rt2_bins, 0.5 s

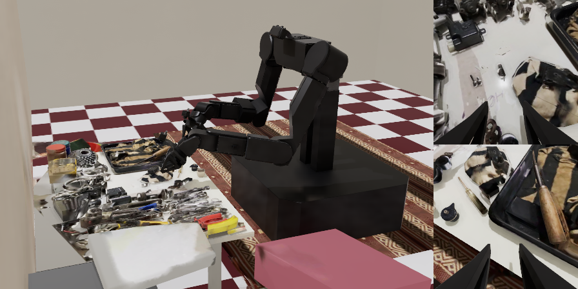R 422 -189 79, 61 36 -70, 50 -86 0, 34. L 583 46 74, 67 -24 -70, -34 -94 -1, 41. Camera 994 1746 803, -32 -88 -34, -94 34 0

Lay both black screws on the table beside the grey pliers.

0 128 128 128 128 128 128 168 173 157 112 127 125 196 170
